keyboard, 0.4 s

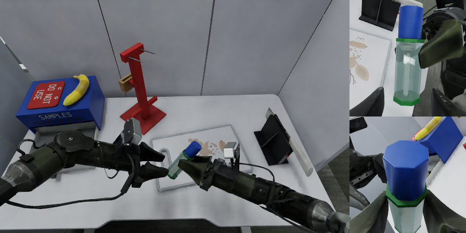R 20 460 223, -89 7 45, 39 64 66, 33. L -40 458 213, 86 51 6, 24 -31 -92, 47. Camera 699, -1 78 63, 100 2 0

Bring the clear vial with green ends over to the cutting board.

R> a10 f46 s11 i10 q6 l12 x33 L> a4 f10 s2 k15 q7
